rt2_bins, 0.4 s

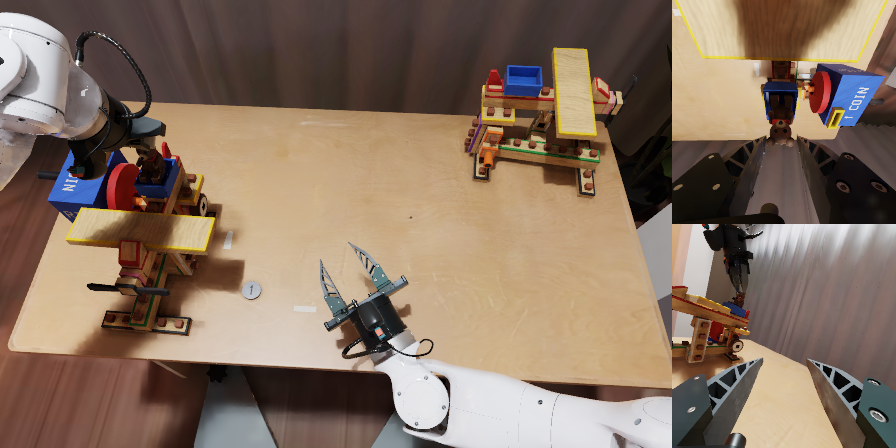R 408 -29 142, 83 55 12, 51 -82 26, 53. L 521 285 275, 40 0 -92, 0 100 0, 35. Camera 105 -46 829, 47 3 -88, 7 -100 0

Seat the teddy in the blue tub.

0 128 128 128 128 128 128 85 128 128 119 128 134 128 255
